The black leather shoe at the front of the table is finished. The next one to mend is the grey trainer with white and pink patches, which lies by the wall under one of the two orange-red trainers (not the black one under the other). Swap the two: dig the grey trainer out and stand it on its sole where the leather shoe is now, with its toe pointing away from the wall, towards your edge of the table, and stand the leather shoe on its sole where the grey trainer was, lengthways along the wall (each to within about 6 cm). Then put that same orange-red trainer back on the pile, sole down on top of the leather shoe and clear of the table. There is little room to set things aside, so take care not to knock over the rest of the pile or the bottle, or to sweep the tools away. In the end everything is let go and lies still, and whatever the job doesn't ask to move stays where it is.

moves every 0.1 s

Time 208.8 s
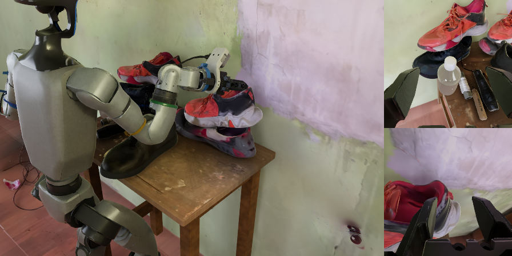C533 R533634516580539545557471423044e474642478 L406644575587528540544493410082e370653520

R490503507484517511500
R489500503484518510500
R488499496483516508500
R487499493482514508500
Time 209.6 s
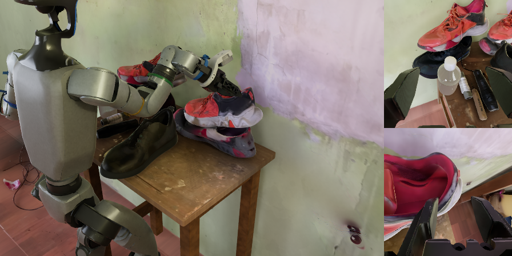C533 R530642516577563513545461420043e470634495 L406644575587528540544493410082e370653520

R500491508501498497500e496497505
R500489505501498497500
R502486503500499496500
R501487505501499496500
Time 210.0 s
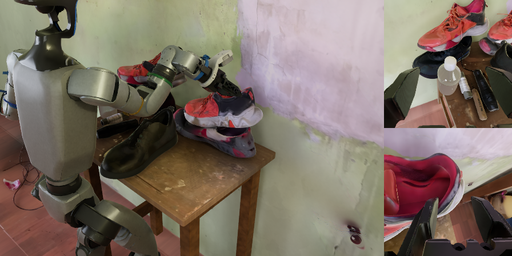C533 R531642517577563514546461420043e469634495 L406644575587528540544493410082e370653520

R500490504500499496500
R500494503
R499496503
hold
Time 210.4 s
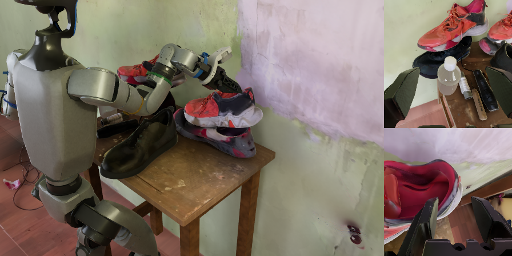C533 R531640517578561514546460421043e469634496 L406644575587528540544493410082e370653520

hold
hold
hold
R507506502
R515512503
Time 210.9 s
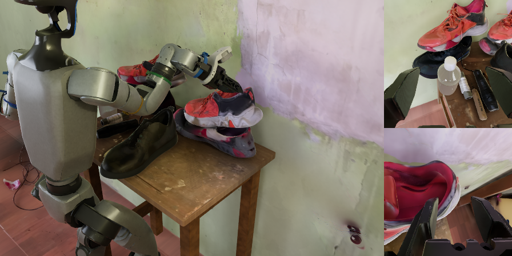C533 R532640517579560513544459421043e469634496 L406644575587528540544493410082e370653520

R519519507
R521521506
R520520507
R520519506
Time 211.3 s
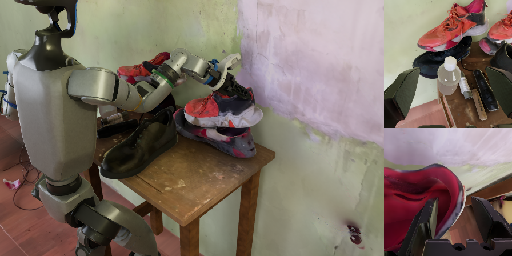C533 R538646519579560514545459421043e468632497 L406644575587529540544493410082e370653520

R517516505
R515513504
R509507503501499501460
R504504502501499501460
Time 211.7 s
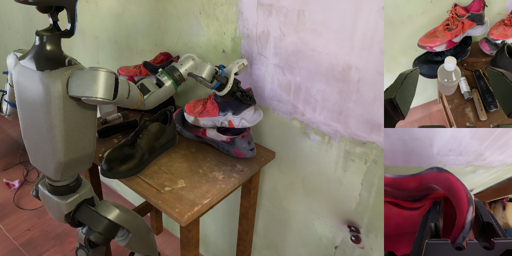C533 R543650520578561514546459421025e470631497 L406644575587529540544493410082e370653520

R502500501501500500471
R501500501501500500478
R500500501501500500478
R500500502501499500478
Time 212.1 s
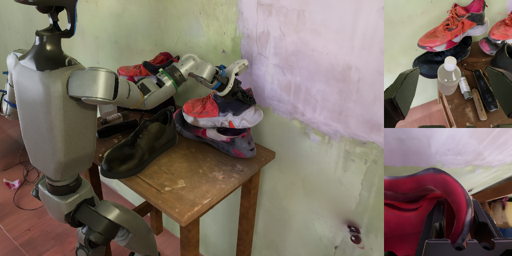C533 R543650520578561513545459421022e470631497 L406644575587529540544493410082e370653520

hold
hold
hold
hold
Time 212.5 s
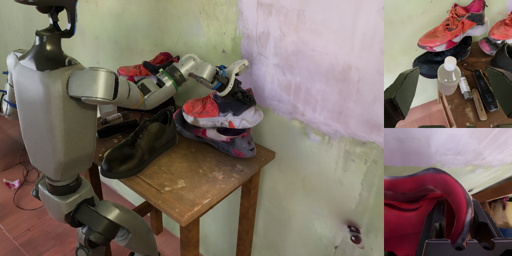C533 R543650520578561514546459421022e470631497 L406644575587529540544493410082e370653520

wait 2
R499491499
R498483497
R498476494
R502469488499503497490
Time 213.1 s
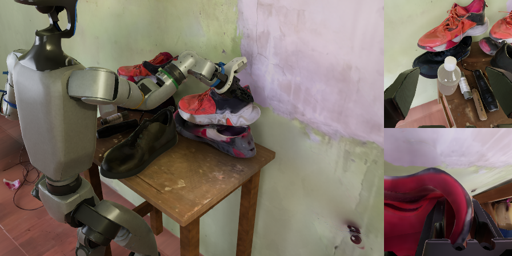C533 R541648520576563517549461422022e471630497 L406644575587529540544493410082e370653520

R503475491500503497490
R502484494500503498490
R502491496
R503492495499502498490
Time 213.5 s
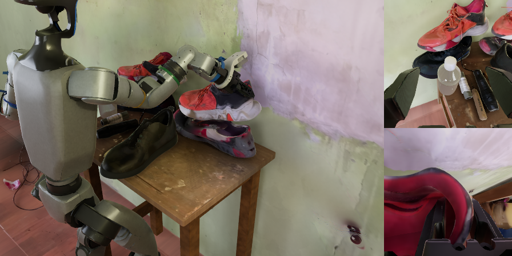C533 R541644520576563517549462421022e472629497 L406644575587529540544493410082e370653520

R503492495499502498490
R503492495499502498490
R502495496500502498490
R502496498
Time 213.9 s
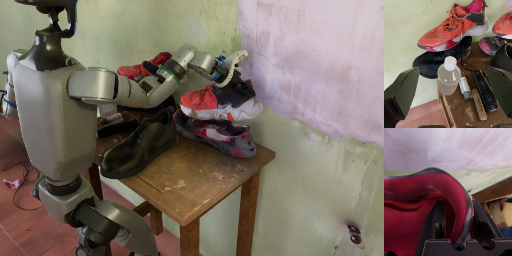C533 R542643519577561515547460421022e472629497 L406644575587529540544493410082e370653520

R501497499
hold
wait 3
R504498486504501499490
R509494472508501498490
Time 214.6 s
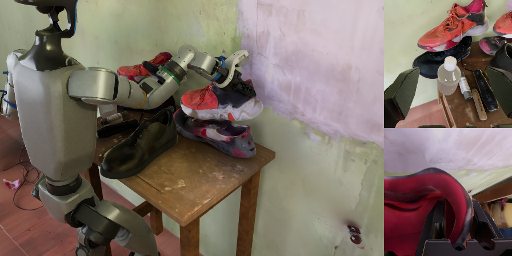C533 R543643516578561516546462420022e473631495 L406644575587529540544493410082e370653520

R511493453511501495490
R508493445512500494490
R499498442509497495490
R493501442507496496490
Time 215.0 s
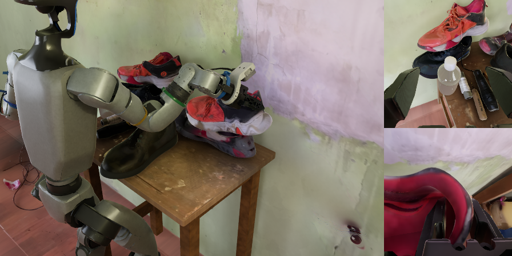C533 R545642496581555522545468416022e475640481 L406644575587529540544493410082e370653520

R484510443503496498490
R479517446501496500490
R475523449499496503490
R473525450498497506490
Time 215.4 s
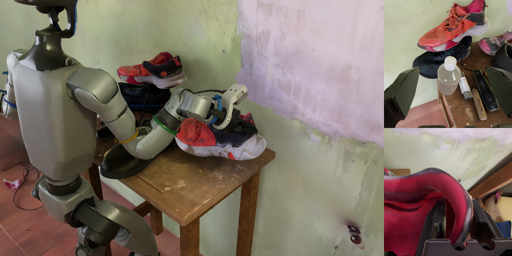C533 R537649478579556525549466420022e469649465 L406644575587529540544493410082e370653520

R469528452499499508490
R466532454500501510490
R463535456502502512490
R462536456503503514490
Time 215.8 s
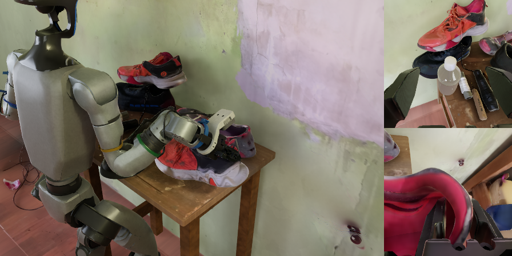C533 R525660464571566525554471421022e458653455 L406644575587529540544493410082e370653520

R463540461505504515490e463504475
R464545465506505515490e463502481
R476544478505504510490
R488541486503503505490
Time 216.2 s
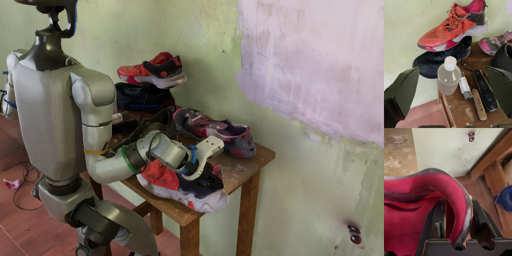C533 R516674456562573527556482419022e447654450 L406644575587529540544493410082e370653520

R495527490501502502490
R496516489500502502490
R496507489500503502490
R494506489500504502490
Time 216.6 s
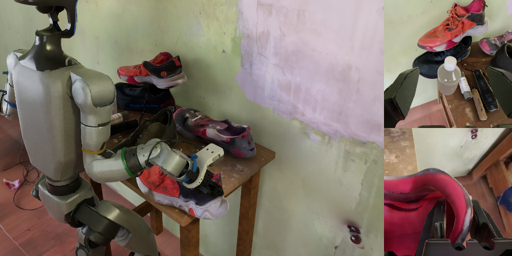C533 R516679456563573527556482419022e445655452 L406644575587529540544493410082e370653520

R494505489500504502490
R494505489500503502490
R495504489500503502490
R496503491
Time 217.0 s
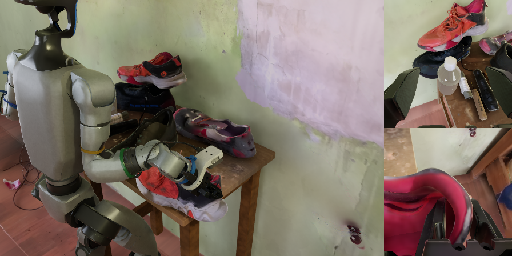C533 R515679454563574526555482418022e445655452 L406644575587529540544493410082e370653520

R497502494
R498502497
R499501499
hold
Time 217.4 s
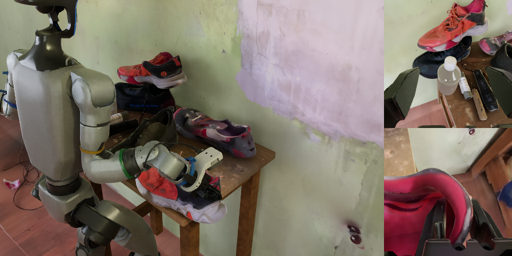C533 R515680453562574525554483417022e444655451 L406644575587529540544493410082e370653520

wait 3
R500502500
R501504500
R501505501
R501504501
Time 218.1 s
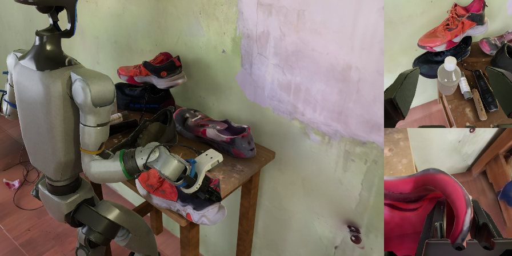C533 R515681453562575525554483417022e444655452 L406644575587529540544493410082e370653520

R501503502
R502504503
R502505503
R500500500
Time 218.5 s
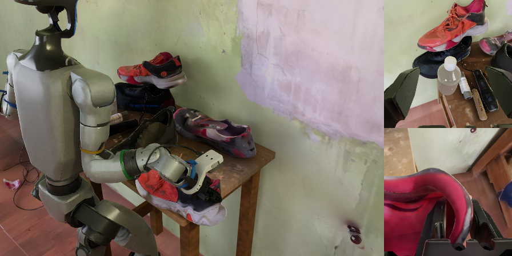C533 R515682453562574526554483418022e444655452 L406644575587529540544493410082e370653520

R500500500
hold
hold
R500500500500500500521
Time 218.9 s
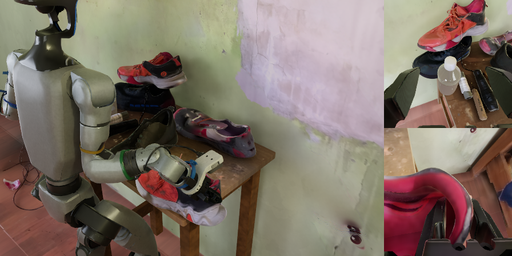C533 R515682453562574526554484418023e444655452 L406644575587529540544493410082e370653520

R500500500500500500521
R501500500499500500517
hold
hold
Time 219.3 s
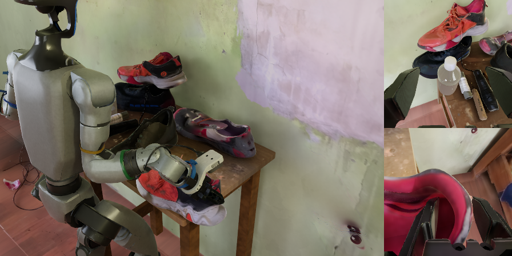C533 R515682454561574527555484418041e444655452 L406644575587529540544493410082e370653520

hold
hold
hold
hold
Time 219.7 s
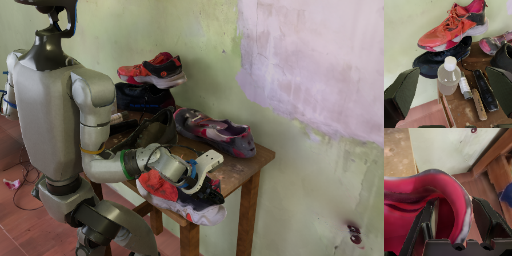C533 R515682454561574526555484418041e444655452 L406644575587529540544493410082e370653520

hold
hold
R489488495
R479476491
R482456495502500496500
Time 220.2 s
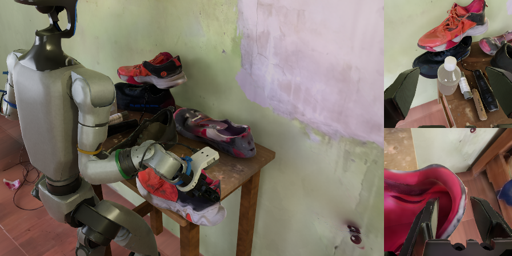C533 R511677452561574526555483418041e443654450 L406644575587529540544493410082e370653520

R491446502504500492500
R510453522508498491500
R522467536510496492500
R530486549512494497500e535499511
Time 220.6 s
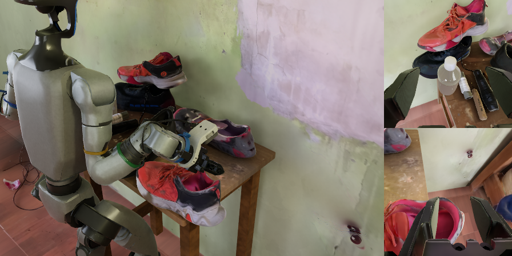C533 R516661460569564535556484419041e450654450 L406644575587529540544493410082e370653520

R530499552511492501500e533497515
R528507556510491505500
R526510560509490507500
R524510559506490508500
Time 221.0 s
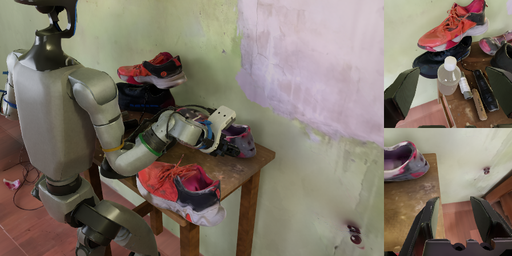C533 R527661480563561548564495423041e462652457 L406644575587529540544493410082e370653520

R522510560504490509500
R519508562502489509500
R517507564501489509500
R512505553499491507500
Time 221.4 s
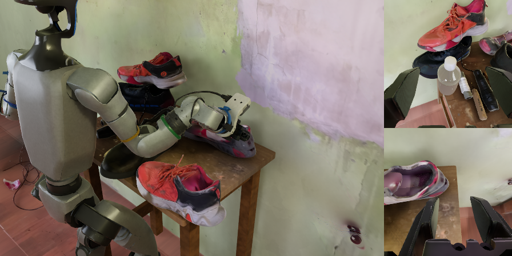C533 R534663500551565556572504430041e472647468 L406644575587529540544493410082e370653520

R507504542499493506500
R503502524499495503500
R501500513500497501500
R500498507
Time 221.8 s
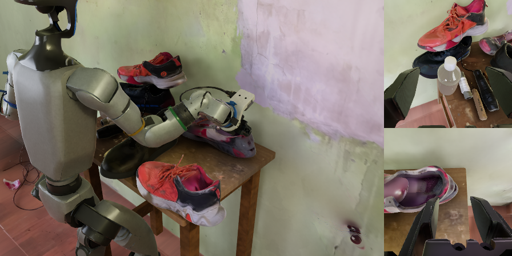C533 R536665506546568556574505433041e475644473 L406644575587529540544493410082e370653520

R500495507
R499495507
R499495507
R499496506
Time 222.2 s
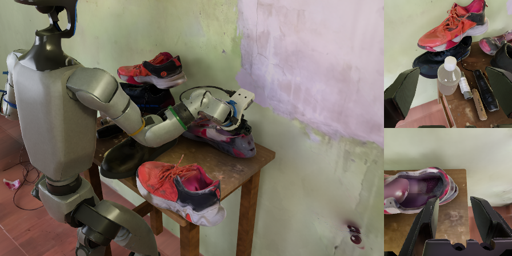C533 R536664507546568557574505433041e475644473 L406644575587529540544493410082e370653520

R500497504
R500498502
hold
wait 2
R502508507
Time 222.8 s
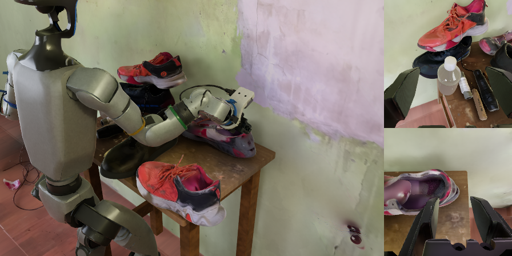C533 R536664508546567558575505434041e475643474 L406644575587529540544493410082e370653520

R504516514
R508523518
R511524515
R512523515
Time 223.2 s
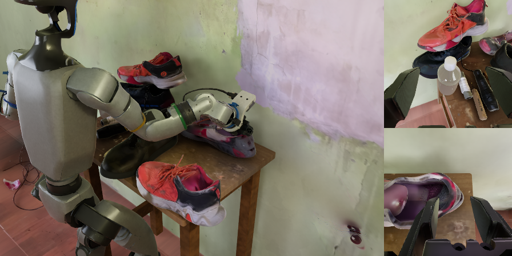C533 R538670514546567558575505434041e475642477 L406644575587529540544493410082e370653520

R511523515
R510520512
R509516509
R506509506500500501460
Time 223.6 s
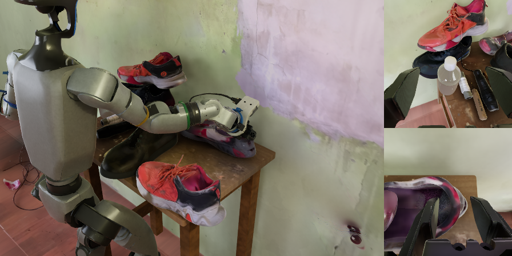C533 R541676519545568558576505435034e478638480 L406644575587529540544493410082e370653520

R502505503500500501460
R501502500500501500472
R500501499501501500481
R500500499501500500481
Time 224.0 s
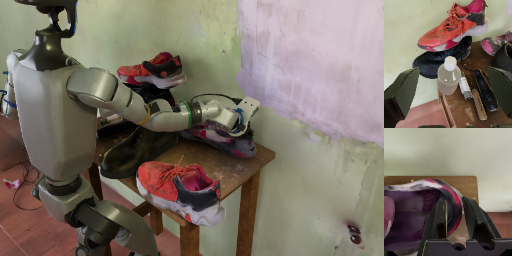C533 R542677519546568558575505435019e479637480 L406644575587529540544493410082e370653520

R500501500500500500481
hold
hold
hold
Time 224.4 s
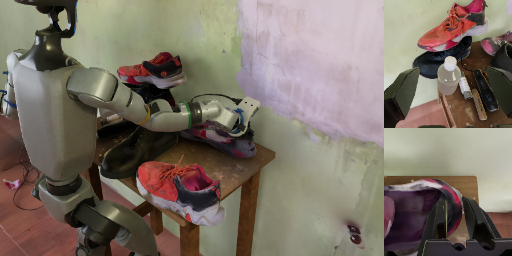C533 R542677519545568558576505435019e479637480 L406644575587529540544493410082e370653520

hold
R502490498
R504480496
R507471494
R510465495
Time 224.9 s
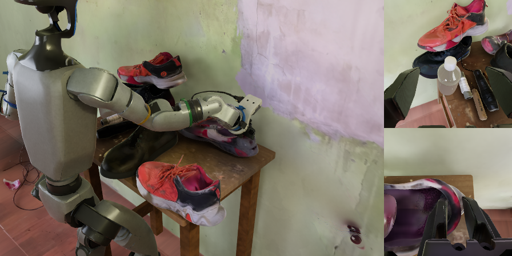C533 R542674517545569556574505433019e479636480 L406644575587529540544493410082e370653520

R507472499
R504482502
R501490504
R501492504
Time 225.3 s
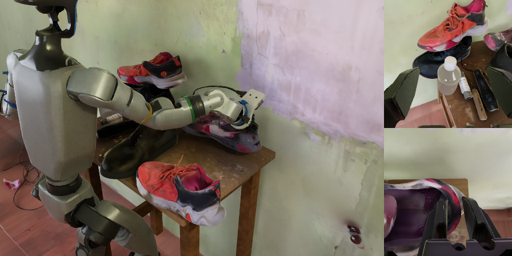C533 R544669516546569556574505433019e481635479 L406644575587529540544493410082e370653520

R502491504
R502491504
R501493503
R501496501
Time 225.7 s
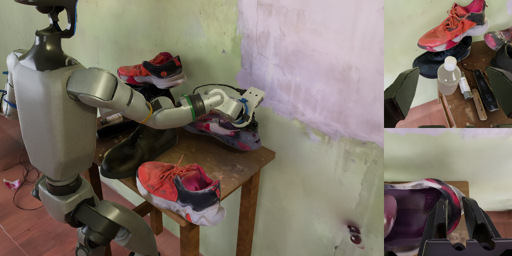C533 R544668516546568557575505434019e481635480 L406644575587529540544493410082e370653520

R501497500
hold
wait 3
R507498487499503499490
R514496475498506498490
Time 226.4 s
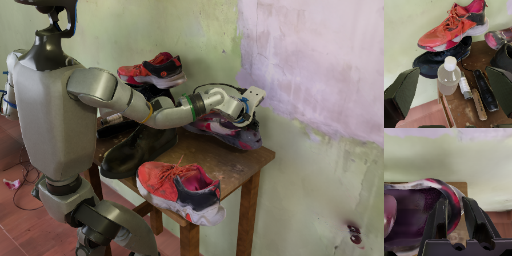C533 R545667515547568556574504433019e481635478 L406644575587529540544493410082e370653520

R519495457497508497490
R519496446497510497490
R512496440498508499490
R505494440500505501490
